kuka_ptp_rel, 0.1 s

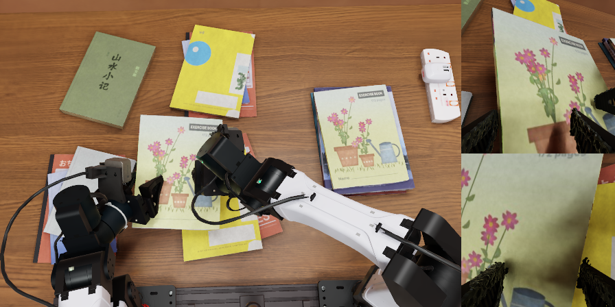R joints 52 95 61 -27 -1 50, 253 72 111, 32 43 -85, 12 -90 -41, 58. L joints 10 35 15 -18 33 -2, 241 201 132, 75 -41 -51, -24 -90 36, 58. Camera 32 35 897, 32 -1 -95, -3 -100 0

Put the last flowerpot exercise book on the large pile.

R: PTP_REL {A1 -1.86, A2 -1.55, A3 -1.46, A4 -0.33, A5 -1.01, A6 -1.75}
R: GRIP(57.7)
L: PTP_REL {A1 -6.10, A2 1.20, A3 0.25, A4 2.61, A5 -5.26, A6 -3.65}
L: GRIP(57.6)
